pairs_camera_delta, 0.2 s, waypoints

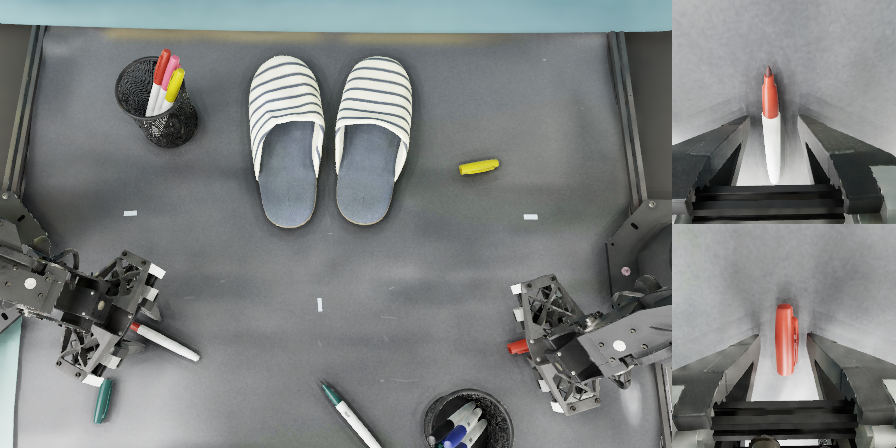R 248 150 756, -1 18 98, 28 94 -17, 32. L -245 137 766, 19 36 91, 44 -86 25, 33. Camera 784, -1 -28 -96

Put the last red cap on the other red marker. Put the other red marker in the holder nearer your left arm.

R: position x=+3 y=+0 z=+1 rotation rx=+0.0 ry=+0.1 rz=-0.1 grip=+1 | L: position x=+2 y=+3 z=-2 rotation rx=-0.2 ry=+0.4 rz=+0.0 grip=+1
